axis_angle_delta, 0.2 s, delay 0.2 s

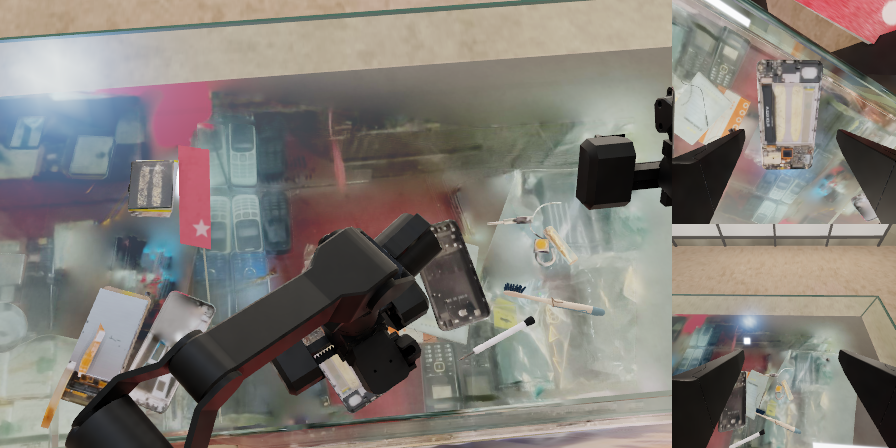R 345 -289 299, 78 3 -63, 3 -100 -1, 86. L 234 15 50, -2 3 -100, -46 88 3, 83. Camera -6 49 920, 42 -4 -91, -9 -100 0

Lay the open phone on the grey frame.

right position: 0.0 0.0 0.0
left position: 0.3 0.1 -1.1; rotation: -0.66 -0.65 -0.38 0.4; gripper: 8.3
